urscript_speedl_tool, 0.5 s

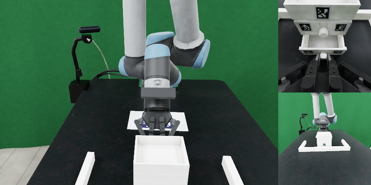R 49 413 518, -2 79 -62, -100 0 4, 18. Camera 444, 0 42 91, 100 0 0

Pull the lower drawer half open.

speedl(in_tool([-0.003, 0.001, -0.037, 0.00, 0.00, 0.00]), a=5)
rq_move(106)
